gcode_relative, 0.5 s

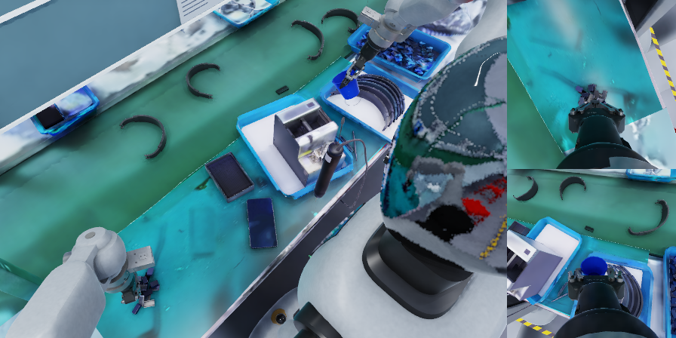R 431 -602 122, 28 17 -95, 27 -96 -9, 73. L 394 301 13, 0 1 -100, -90 44 0, 0. Camera 37 236 964, 37 -38 -85, -71 -70 0

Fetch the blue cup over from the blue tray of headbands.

T1 G91 G1 X-1.0 Y-0.2 Z18.9 A4.5 B-27.3 C0.7 S60.2
